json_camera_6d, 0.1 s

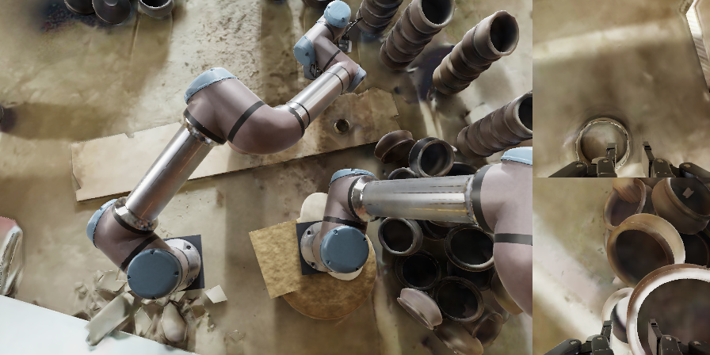R 850 263 851, 4 33 94, -76 -60 24, 39. L 189 -422 1183, -6 17 98, -10 98 -17, 29. Camera 1119, 6 -17 -98
{"right": {"position": [0.850, 0.263, 0.851], "rotation": [-0.643, 0.732, -0.226, -0.765, -0.596, 0.244], "gripper": 0.039}, "left": {"position": [0.189, -0.422, 1.183], "rotation": [0.993, 0.106, 0.046, -0.097, 0.980, -0.174], "gripper": 0.029}}

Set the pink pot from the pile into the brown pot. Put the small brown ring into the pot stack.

{"right": {"position": [0.849, 0.273, 0.879], "rotation": [-0.643, 0.729, -0.233, -0.765, -0.597, 0.243], "gripper": 0.035}, "left": {"position": [0.189, -0.419, 1.206], "rotation": [0.993, 0.106, 0.045, -0.097, 0.980, -0.173], "gripper": 0.026}}
